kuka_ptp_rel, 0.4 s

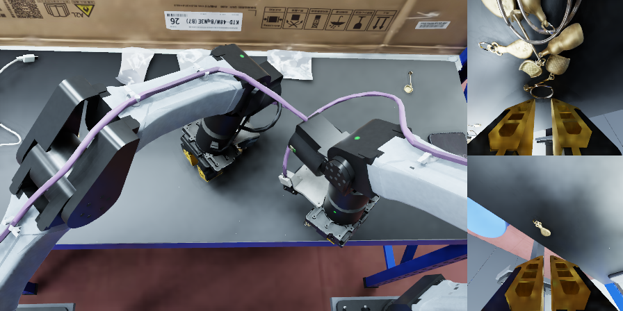R joints 34 85 44 -60 2 -11, 150 -215 43, -13 -13 -98, 71 -71 0, 5. L joints -49 141 114 -79 -2 4, 272 8 13, -16 22 -96, -80 -60 -1, 19. Camera 0 3 704, 39 -7 -92, -2 -100 7

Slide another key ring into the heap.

R: PTP_REL {A1 0.04, A2 0.15, A3 -0.87, A4 1.13, A5 0.04, A6 0.16}
R: GRIP(4.8)
L: PTP_REL {A1 -0.06, A2 5.43, A3 10.01, A4 -4.49, A5 0.11, A6 0.18}
L: GRIP(18.0)
